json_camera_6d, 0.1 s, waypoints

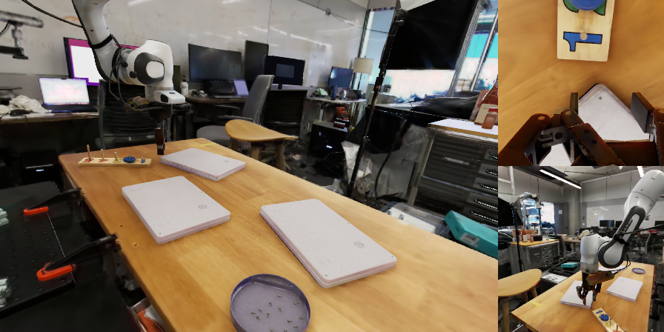R -310 -57 919, -9 94 34, -24 -35 91, 52. Camera 333, 8 -94 -34
{"arm": {"position": [-0.310, -0.057, 0.919], "rotation": [-0.967, 0.002, -0.254, -0.239, -0.348, 0.906], "gripper": 0.052}}

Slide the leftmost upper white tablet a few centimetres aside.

{"arm": {"position": [-0.311, -0.047, 0.920], "rotation": [-0.967, 0.011, -0.254, -0.242, -0.350, 0.905], "gripper": 0.052}}
